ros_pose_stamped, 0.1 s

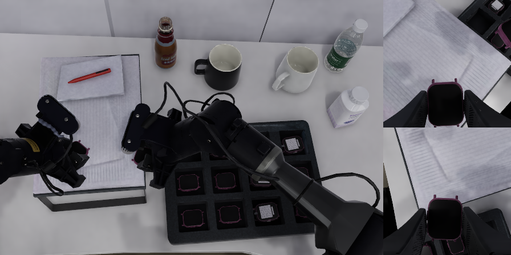R 253 65 208, 9 49 -87, 98 -21 -2, 38. L 252 198 218, 38 -33 -87, -65 -76 0, 38. Camera -14 21 933, 41 -5 -91, 1 -100 6
right_pose: {position: {x: 0.2533, y: 0.0649, z: 0.2082}, orientation: {x: -0.753, y: -0.606, z: -0.194, w: 0.168}}
right_gripper: {position: 0.0378}
left_pose: {position: {x: 0.2516, y: 0.1975, z: 0.2179}, orientation: {x: 0.905, y: -0.338, z: 0.243, w: 0.090}}
left_gripper: {position: 0.0379}

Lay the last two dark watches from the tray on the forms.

right_pose: {position: {x: 0.2565, y: 0.0741, z: 0.2200}, orientation: {x: -0.752, y: -0.599, z: -0.215, w: 0.169}}
right_gripper: {position: 0.0271}
left_pose: {position: {x: 0.2510, y: 0.2035, z: 0.2218}, orientation: {x: 0.905, y: -0.326, z: 0.258, w: 0.087}}
left_gripper: {position: 0.0276}
